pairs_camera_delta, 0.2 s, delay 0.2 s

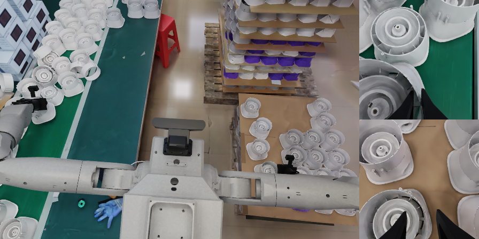R 642 294 1372, 5 -20 98, 100 9 -3, 35. L -794 -98 1281, -5 -19 98, 100 -7 4, 9. Camera 1496, 1 -49 -87

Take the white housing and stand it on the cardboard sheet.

R: position x=+1 y=+3 z=-1 rotation rx=-0.2 ry=+0.1 rz=+0.1 grip=+1 | L: position x=+1 y=-12 z=-19 rotation rx=+0.5 ry=+0.0 rz=+0.1 grip=-9
